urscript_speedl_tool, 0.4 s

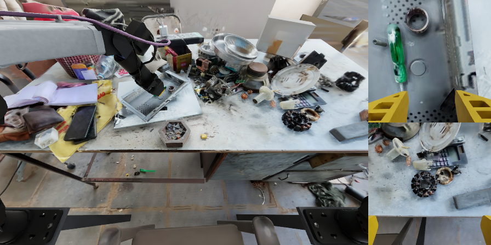R 475 129 257, -1 86 51, 100 0 1, 93. L -113 358 417, 32 91 26, 72 -5 -69, 40. Camera 440, 0 82 58, 100 0 0

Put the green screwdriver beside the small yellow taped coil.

speedl(in_tool([0.000, 0.000, 0.000, 0.00, 0.00, 0.00]), a=5) # right
rq_move(0) # right
speedl(in_tool([-0.002, -0.053, 0.041, 0.05, 0.04, -0.14]), a=5) # left
rq_move(141) # left
